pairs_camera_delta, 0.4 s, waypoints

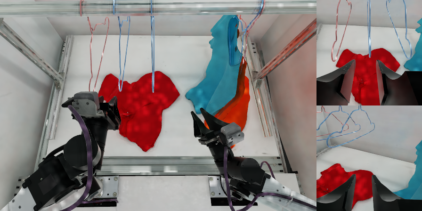R 129 26 583, -39 -91 11, 91 -38 16, 28. L -144 -15 515, 4 -89 46, 100 0 -8, 36. Camera 900, 1 -35 -94

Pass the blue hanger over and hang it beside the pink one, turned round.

R: position x=+0 y=+0 z=+0 rotation rx=+0.1 ry=-0.1 rz=+0.0 grip=-1 | L: position x=-8 y=+3 z=+22 rotation rx=+1.3 ry=-2.0 rz=-0.5 grip=+1
